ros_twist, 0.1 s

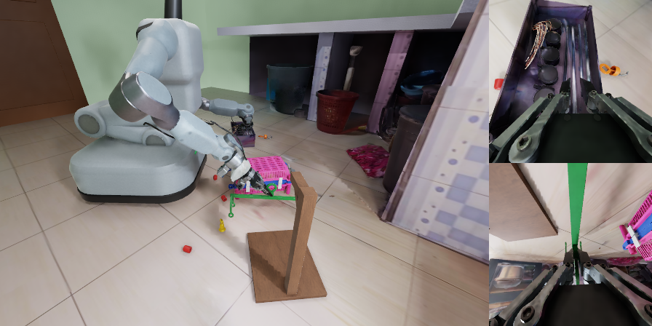R 422 -335 146, 70 -4 -72, 4 100 -1, 9. L 308 523 110, 0 69 -72, 98 15 14, 18. Camera 328 -1060 712, -2 87 -49, 100 3 0

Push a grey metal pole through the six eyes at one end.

right_twist: {linear: {x: -0.012, y: 0.120, z: 0.194}, angular: {x: -0.01, y: -0.01, z: 0.12}}
right_gripper: {position: 0.000}
left_twist: {linear: {x: 0.004, y: 0.035, z: -0.030}, angular: {x: 0.00, y: 0.00, z: 0.00}}
left_gripper: {position: 0.018}
